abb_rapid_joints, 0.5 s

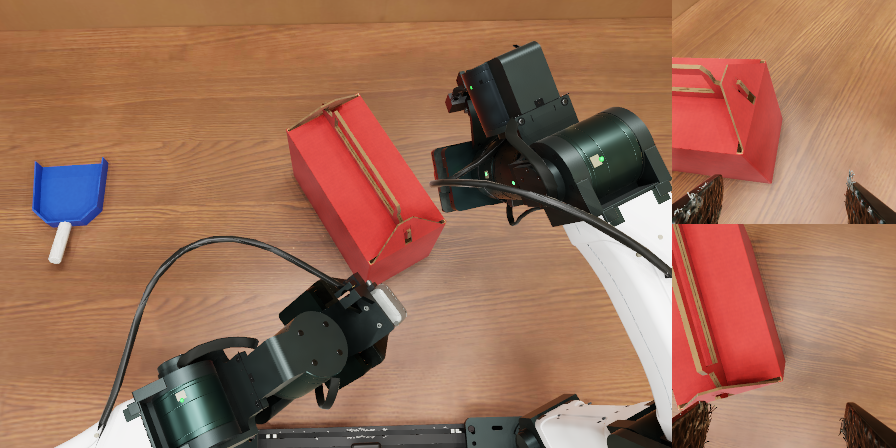R joints 25 87 102 -81 4 12, 301 -124 309, 40 11 -91, 21 -98 -2, 60. L joints -65 52 49 -34 -12 1, 157 -4 260, 52 -62 -58, -82 -56 -13, 60. Camera 29 36 910, 33 -1 -94, -3 -100 0
T_ROB_R: MoveAbsJ [24.9,87.2,102.4,-81.2,3.8,12.0], vmax, fine, tool0;
T_ROB_R: g_MoveTo 59.8;
T_ROB_L: MoveAbsJ [-65.4,51.9,49.0,-33.9,-12.2,0.7], vmax, fine, tool0;
T_ROB_L: g_MoveTo 59.6;

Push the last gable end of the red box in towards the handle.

T_ROB_R: MoveAbsJ [24.7,90.1,100.8,-80.5,5.0,12.5], vmax, fine, tool0;
T_ROB_R: g_MoveTo 60.2;
T_ROB_L: MoveAbsJ [-65.5,51.9,49.0,-33.9,-12.7,0.5], vmax, fine, tool0;
T_ROB_L: g_MoveTo 60.2;
